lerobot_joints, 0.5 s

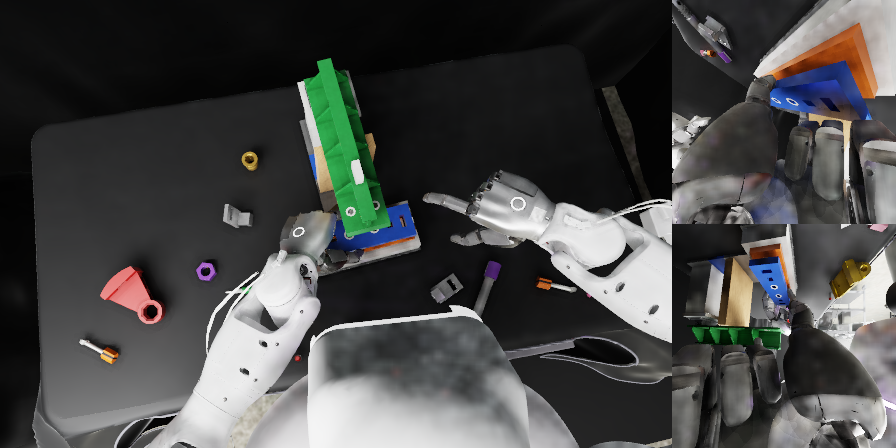R joints 38 -71 30 105 -122 -25 20, 389 -161 211, 28 52 -81, -68 -49 -55, 75, tips -54 -54 198, -51 -143 199, -22 -78 94, -2 -80 88, 17 -86 79. L joints 17 -23 49 96 -130 9 -21, 402 -5 77, 6 -50 -86, 99 13 -1, 59, tips -58 63 192, -59 137 194, -27 82 91, -7 83 86, 12 89 76. Camera 188 52 1101, 23 -3 -97, -13 -99 0
{"right_j1.pos": 38.5, "right_j2.pos": -71.2, "right_j3.pos": 29.8, "right_j4.pos": 105.5, "right_j5.pos": -122.0, "right_j6.pos": -24.7, "right_j7.pos": 20.4, "right_grip.pos": 80, "right_thumb_x.pos": -54.3, "right_thumb_y.pos": -54.0, "right_thumb_z.pos": 198.4, "right_index_x.pos": -51.2, "right_index_y.pos": -143.2, "right_index_z.pos": 198.7, "right_middle_x.pos": -22.5, "right_middle_y.pos": -78.4, "right_middle_z.pos": 94.1, "right_ring_x.pos": -2.3, "right_ring_y.pos": -79.9, "right_ring_z.pos": 88.3, "right_little_x.pos": 16.7, "right_little_y.pos": -85.6, "right_little_z.pos": 78.7, "left_j1.pos": 16.6, "left_j2.pos": -23.4, "left_j3.pos": 48.9, "left_j4.pos": 95.9, "left_j5.pos": -130.3, "left_j6.pos": 9.0, "left_j7.pos": -20.9, "left_grip.pos": 63, "left_thumb_x.pos": -57.9, "left_thumb_y.pos": 63.0, "left_thumb_z.pos": 192.4, "left_index_x.pos": -59.2, "left_index_y.pos": 137.1, "left_index_z.pos": 193.5, "left_middle_x.pos": -27.3, "left_middle_y.pos": 81.8, "left_middle_z.pos": 90.8, "left_ring_x.pos": -7.3, "left_ring_y.pos": 83.2, "left_ring_z.pos": 86.1, "left_little_x.pos": 12.1, "left_little_y.pos": 88.6, "left_little_z.pos": 76.0}

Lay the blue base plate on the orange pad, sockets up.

{"right_j1.pos": 38.5, "right_j2.pos": -71.2, "right_j3.pos": 29.8, "right_j4.pos": 105.5, "right_j5.pos": -122.0, "right_j6.pos": -24.7, "right_j7.pos": 20.4, "right_grip.pos": 82, "right_thumb_x.pos": -54.0, "right_thumb_y.pos": -54.7, "right_thumb_z.pos": 198.5, "right_index_x.pos": -50.9, "right_index_y.pos": -142.5, "right_index_z.pos": 198.8, "right_middle_x.pos": -22.5, "right_middle_y.pos": -78.4, "right_middle_z.pos": 94.2, "right_ring_x.pos": -2.3, "right_ring_y.pos": -79.9, "right_ring_z.pos": 88.4, "right_little_x.pos": 16.7, "right_little_y.pos": -85.6, "right_little_z.pos": 78.7, "left_j1.pos": 16.6, "left_j2.pos": -23.2, "left_j3.pos": 48.8, "left_j4.pos": 94.6, "left_j5.pos": -130.5, "left_j6.pos": 8.2, "left_j7.pos": -20.2, "left_grip.pos": 53, "left_thumb_x.pos": -58.0, "left_thumb_y.pos": 62.3, "left_thumb_z.pos": 192.4, "left_index_x.pos": -59.3, "left_index_y.pos": 137.2, "left_index_z.pos": 193.5, "left_middle_x.pos": -27.3, "left_middle_y.pos": 81.8, "left_middle_z.pos": 90.8, "left_ring_x.pos": -7.3, "left_ring_y.pos": 83.2, "left_ring_z.pos": 86.1, "left_little_x.pos": 12.1, "left_little_y.pos": 88.6, "left_little_z.pos": 76.0}
